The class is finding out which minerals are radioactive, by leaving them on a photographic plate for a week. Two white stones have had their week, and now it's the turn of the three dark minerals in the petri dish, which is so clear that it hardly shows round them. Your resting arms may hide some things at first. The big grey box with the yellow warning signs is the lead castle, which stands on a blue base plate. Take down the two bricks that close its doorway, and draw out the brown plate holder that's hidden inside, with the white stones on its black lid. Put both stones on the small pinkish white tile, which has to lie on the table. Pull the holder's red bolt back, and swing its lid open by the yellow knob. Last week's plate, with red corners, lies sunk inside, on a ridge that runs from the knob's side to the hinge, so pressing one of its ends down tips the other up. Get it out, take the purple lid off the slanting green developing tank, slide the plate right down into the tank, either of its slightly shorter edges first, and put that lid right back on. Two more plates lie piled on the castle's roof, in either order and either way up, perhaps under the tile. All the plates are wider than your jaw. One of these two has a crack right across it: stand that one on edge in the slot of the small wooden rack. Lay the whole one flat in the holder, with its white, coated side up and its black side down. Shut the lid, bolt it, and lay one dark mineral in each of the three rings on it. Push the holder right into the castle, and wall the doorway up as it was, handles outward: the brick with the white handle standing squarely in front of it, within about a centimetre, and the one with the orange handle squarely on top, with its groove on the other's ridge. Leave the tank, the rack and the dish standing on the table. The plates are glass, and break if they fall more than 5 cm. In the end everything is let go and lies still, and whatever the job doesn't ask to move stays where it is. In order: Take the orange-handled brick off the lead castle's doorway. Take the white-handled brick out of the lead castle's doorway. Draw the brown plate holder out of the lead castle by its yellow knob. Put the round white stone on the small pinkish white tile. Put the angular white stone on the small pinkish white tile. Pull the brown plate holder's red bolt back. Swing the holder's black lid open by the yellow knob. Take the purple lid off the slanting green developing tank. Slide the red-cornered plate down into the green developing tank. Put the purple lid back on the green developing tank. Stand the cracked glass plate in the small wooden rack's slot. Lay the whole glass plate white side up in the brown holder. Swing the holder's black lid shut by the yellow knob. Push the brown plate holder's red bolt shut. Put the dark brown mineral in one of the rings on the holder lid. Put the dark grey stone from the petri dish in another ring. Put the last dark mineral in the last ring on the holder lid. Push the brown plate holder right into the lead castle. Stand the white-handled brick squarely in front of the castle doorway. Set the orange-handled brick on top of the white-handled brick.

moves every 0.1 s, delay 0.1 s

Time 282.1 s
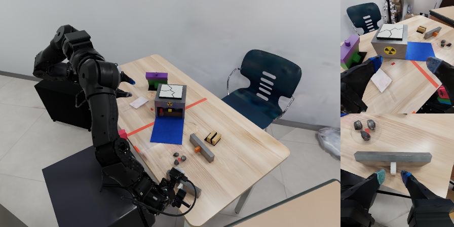C543 R514696358540570560583501444033e466615342 L460661473594533498497502400093e365619457

R487473515508491500500
R487473534511488499500e509478492
R491480553512488497500e510487497
R489490561509487498500
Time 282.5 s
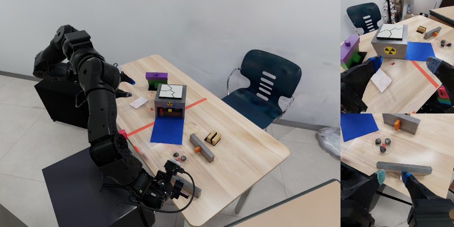C543 R510685366534561572589504454033e467607338 L460661473594533498497502400093e365619457

R492496567509489498500
R497497569508491497500
R497500569507492497500
R497501569507492497500
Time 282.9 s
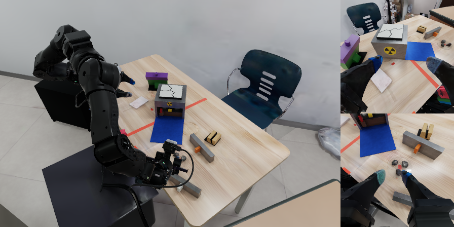C543 R507684395524552582595505470033e468612341 L460661473594533498497502400093e365619457

R497502568507493498500
R498502568507493498500
R498502568506493498500
R497502567505494498500
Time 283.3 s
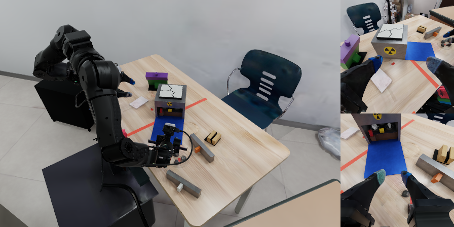C543 R506686422517544588598504479033e469624351 L460661473594533498497502400093e365619457

R496502567505495498500
R496502567505495498500
R497502561504495497500
R498502555503496497500
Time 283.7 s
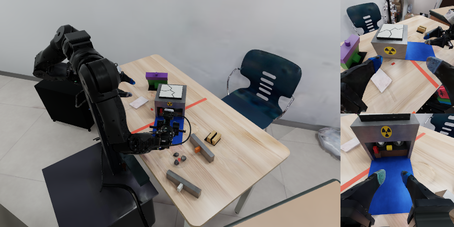C543 R505687445512539591599502486033e470633364 L460661473594533498497502400093e365619457

R498502540502497498500
R498501528
R499502512
R500501505
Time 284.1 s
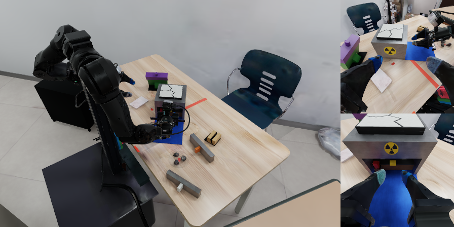C543 R504687460511536593599500489033e472637376 L460661473594533498497502400093e365619457

hold
hold
hold
hold
